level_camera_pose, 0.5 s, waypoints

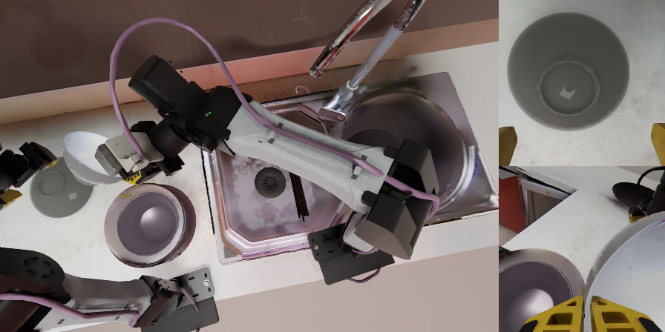R -214 445 89, -77 40 -49, -60 -21 77, 4. L -492 571 107, -6 99 14, 69 -6 72, 94. Camera 699, 0 97 23, 100 0 0
R446611272423540451440479577004 L377643277494599514569494572094

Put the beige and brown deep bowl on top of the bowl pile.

R452615263442568455421467552000 L375644275488599509568501574094
